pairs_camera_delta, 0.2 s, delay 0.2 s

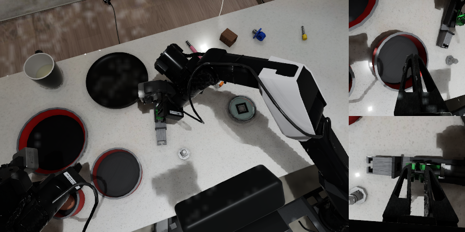R -38 -14 683, -50 40 77, -7 -90 42, 14. L -220 117 547, 16 -37 92, 83 -46 -33, 0. Camera 718, 0 -32 -95

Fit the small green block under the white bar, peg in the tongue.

R: position x=+2 y=-1 z=+2 rotation rx=+0.0 ry=+0.1 rz=+0.2 grip=-14 | L: position x=+0 y=+0 z=+0 rotation rx=+0.0 ry=+0.0 rz=+0.0
